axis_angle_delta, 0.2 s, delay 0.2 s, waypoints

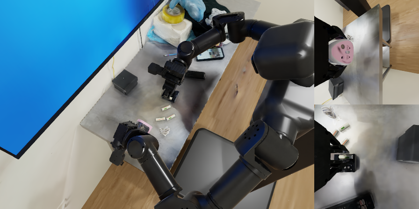R 443 -8 33, 6 11 -99, 3 -99 -10, 21. L 443 260 90, -1 -51 -86, 100 0 -1, 77. Camera 174 574 1059, 25 -43 -87, -87 -50 0

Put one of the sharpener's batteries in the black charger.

right position: 0.0 0.0 1.5; rotation: -0.98 -0.19 -0.08 0.3; gripper: 2.1
left position: -0.1 0.0 0.0; rotation: -0.60 0.36 0.71 0.7; gripper: 6.3
